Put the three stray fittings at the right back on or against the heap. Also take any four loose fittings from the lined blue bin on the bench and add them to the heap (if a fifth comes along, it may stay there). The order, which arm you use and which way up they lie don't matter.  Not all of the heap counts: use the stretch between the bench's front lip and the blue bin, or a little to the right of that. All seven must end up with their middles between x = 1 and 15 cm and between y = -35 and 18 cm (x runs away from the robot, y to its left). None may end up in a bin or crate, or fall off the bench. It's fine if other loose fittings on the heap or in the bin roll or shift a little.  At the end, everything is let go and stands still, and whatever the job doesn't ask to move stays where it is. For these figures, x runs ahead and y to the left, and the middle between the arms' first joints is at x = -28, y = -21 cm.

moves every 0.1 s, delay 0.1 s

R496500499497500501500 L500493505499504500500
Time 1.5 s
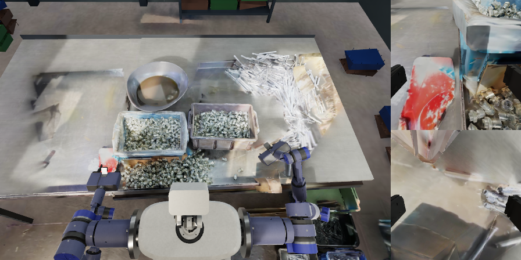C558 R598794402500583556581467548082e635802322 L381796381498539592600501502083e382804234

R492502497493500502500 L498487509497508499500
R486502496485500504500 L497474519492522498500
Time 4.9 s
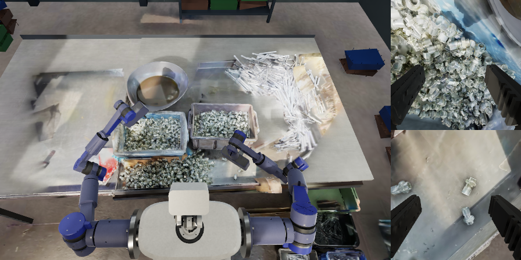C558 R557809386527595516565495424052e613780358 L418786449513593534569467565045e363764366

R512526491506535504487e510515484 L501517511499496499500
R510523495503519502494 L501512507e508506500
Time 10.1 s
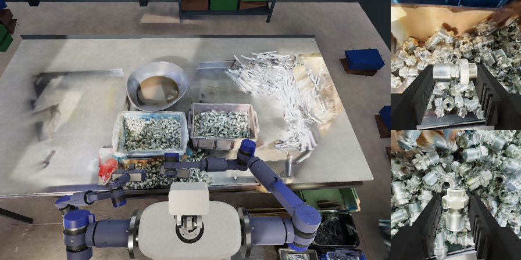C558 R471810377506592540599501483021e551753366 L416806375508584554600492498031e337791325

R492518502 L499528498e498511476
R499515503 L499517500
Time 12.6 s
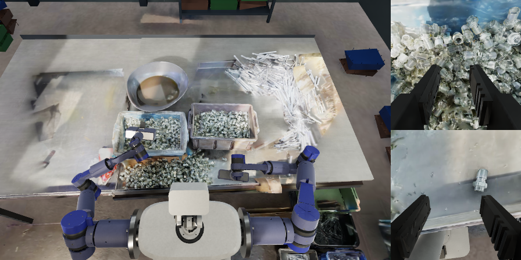C558 R551815370504595531599500486041e630763361 L423794442496570571599512494024e357781353

R516519505 L501511517e507506499
R504510503 L500506508
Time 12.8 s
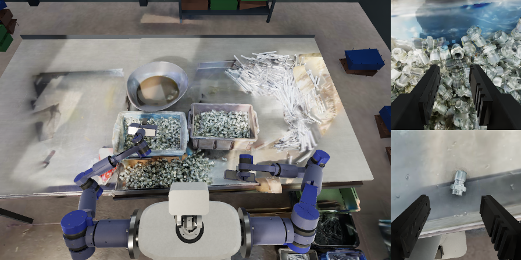C558 R554818371504595531599501486041e636763358 L423796446495570572599512494024e359781353

R501502500 L500502502
hold
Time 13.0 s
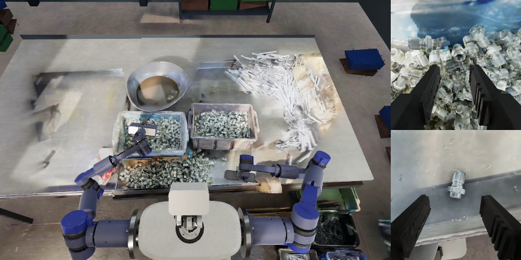C558 R554819371504595531599500485041e637763357 L423797447495570572599512495024e359782353

hold
R501504502 L501503504
R502508503 L501508508501499500500
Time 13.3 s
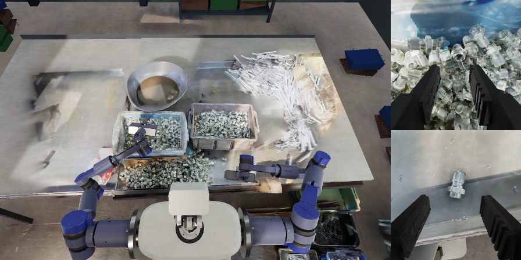C558 R554820371504595531599501486041e637764357 L423797448496570572599512495024e359782353

R503514504 L501512512
R503519506 L501514515500499500500
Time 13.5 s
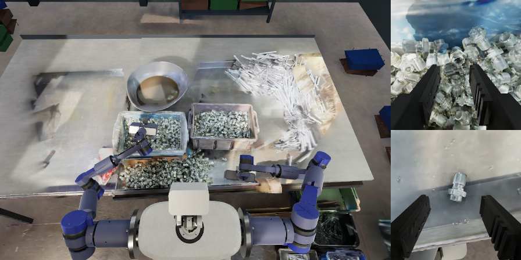C558 R555821372504595531599501486041e638764356 L423799449495569572599513495024e360782353

R502516505 L500512512
R501511504 L500509509
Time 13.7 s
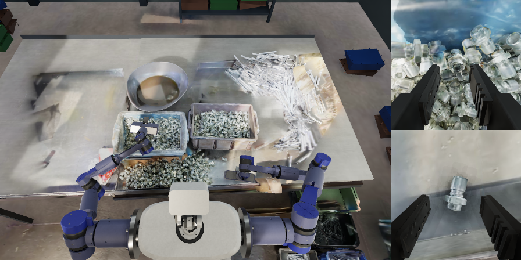C558 R555825373504595531599501486041e639765355 L424802452494569572599513496024e361782353

R500508503 L500506507
R500507502 L499505505
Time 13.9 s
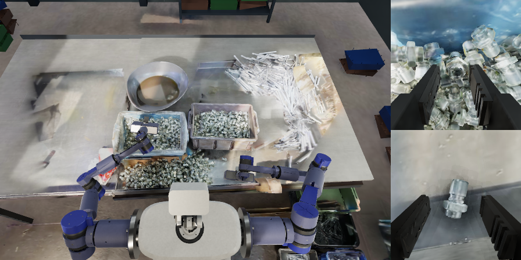C558 R555828374504595531599501485041e639766354 L423804455494569572599512496024e361782353

R500504501500500499460 L500503503500500500476
R500501500500500499460 L500501501500500500476
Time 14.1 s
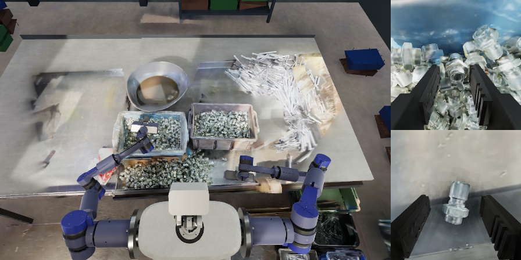C558 R556829374504595531599500485027e639766354 L423804455494569572599512496014e361782353

R500500500500500500473 L500501500500500500487
R500500500500500500480 L500499499500500500487
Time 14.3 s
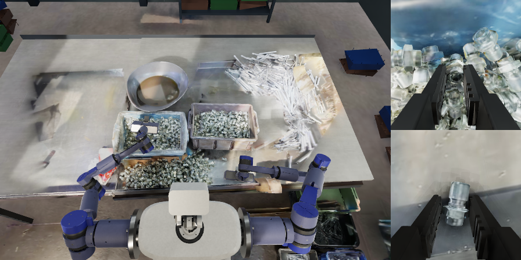C558 R556829374505595531599500485021e639766354 L423804455494569572599512496014e361782353

R500500500500500500480 L500500500500500500487
R500500500500500500480
R500495498 L500496495
R500489497 L501492490
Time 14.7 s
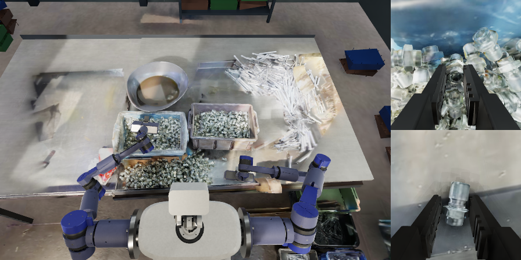C558 R556829374505595530599499485021e639766354 L423803455494569572599513496014e361782353

R498479496 L501483481
R496471495 L501477474
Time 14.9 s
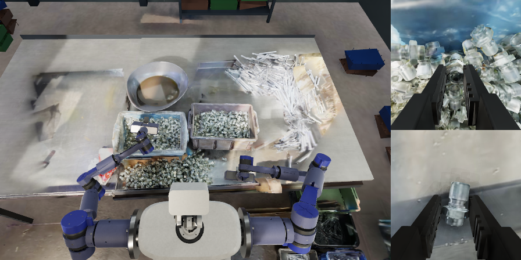C558 R556825373505595530599499485021e638765355 L424800451495569572599513495014e361782353

R496476497 L501481478
R496482500 L501486484
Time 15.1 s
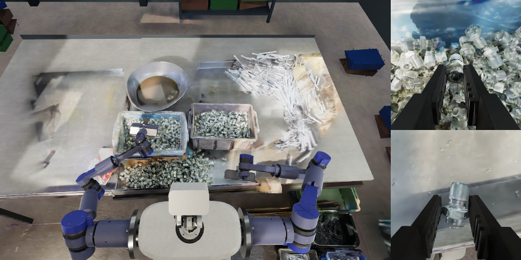C558 R555820372505595530599499485021e637764357 L425797446495569572599513495014e360782353

R497491501 L500493492
R499498501e499504498 L500498499
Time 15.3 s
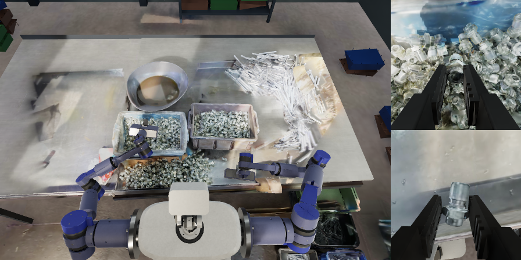C558 R554817372505595530599499485021e636763358 L425794443495569572599513495014e360782353

Re500505497
hold
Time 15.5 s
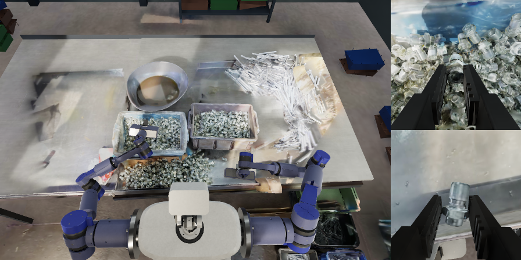C558 R554817372505595530599500485021e636763358 L425794443495569572599513495014e360782353

hold
hold
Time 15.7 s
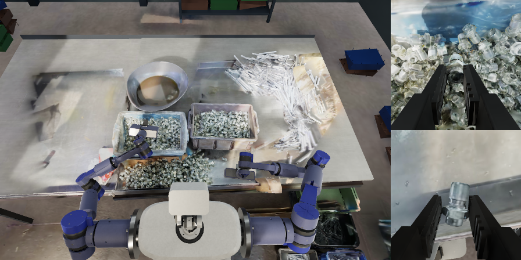C558 R554817372505595530599500485021e635764358 L425794443495569572599513495014e360782353

R493498500 L499496493
R486497500 L497493486499500499490
R470495500501499500490 L495485472498502498490
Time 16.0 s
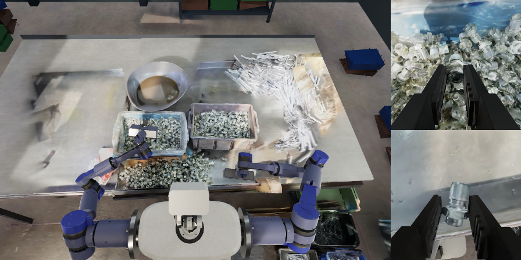C558 R551816372505595530599499486021e631764360 L424792441495569572599512495014e359782352

R457492500 L493478460497503498490
R447490500502499500490 L491478452496504498490
